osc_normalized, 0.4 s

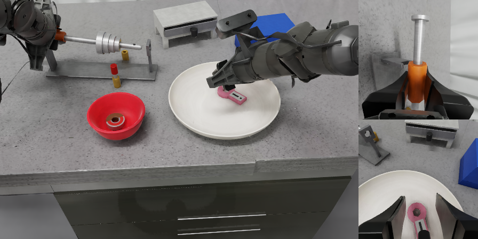R 403 -145 60, 68 33 -65, 47 -88 4, 47. L 507 222 92, 72 5 -69, 69 -17 71, 24. Camera -133 -34 480, 69 -1 -72, -4 -100 -2

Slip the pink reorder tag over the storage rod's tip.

[-0.001, -0.003, 0.006, 0.005, -0.006, -0.004, 0.04, 0.000, 0.000, 0.000, 0.000, 0.000, 0.000, 1.00]
